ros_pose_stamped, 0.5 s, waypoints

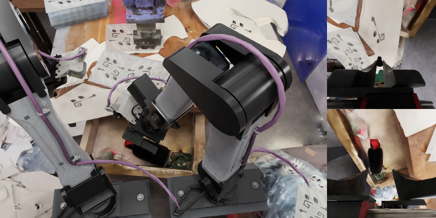R 189 8 -13, 22 33 -92, 88 -48 4, 79. L 320 286 72, -3 -23 -97, -100 -3 3, 19. Camera -116 3 699, 48 -5 -87, -10 -99 0
right_pose: {position: {x: 0.1887, y: 0.0079, z: -0.0129}, orientation: {x: -0.840, y: -0.504, z: -0.182, w: 0.086}}
right_gripper: {position: 0.0788}
left_pose: {position: {x: 0.3201, y: 0.2861, z: 0.0723}, orientation: {x: 0.713, y: -0.692, z: 0.070, w: 0.090}}
left_gripper: {position: 0.0189}

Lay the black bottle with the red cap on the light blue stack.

right_pose: {position: {x: 0.1680, y: -0.0045, z: -0.0388}, orientation: {x: -0.854, y: -0.493, z: -0.145, w: 0.084}}
right_gripper: {position: 0.0794}
left_pose: {position: {x: 0.3255, y: 0.2935, z: 0.0773}, orientation: {x: 0.715, y: -0.690, z: 0.074, w: 0.078}}
left_gripper: {position: 0.0000}
